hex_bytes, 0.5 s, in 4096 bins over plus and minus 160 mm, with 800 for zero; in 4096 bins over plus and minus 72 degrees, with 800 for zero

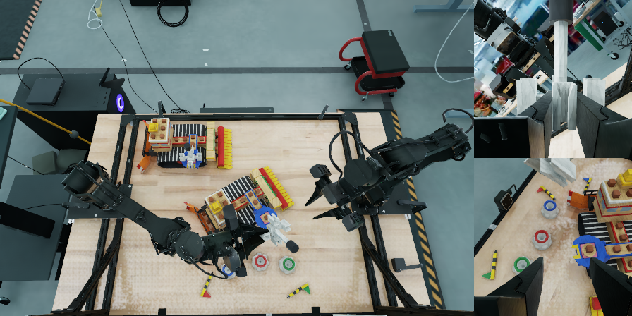R 204 727 198, -65 70 -31, -43 0 90, 35. L 71 705 133, 97 0 22, 15 72 -67, 16. Camera 1016, 0 90 43, 100 0 0

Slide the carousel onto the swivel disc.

8008008008008008008C260698A99C9728A043EFFF
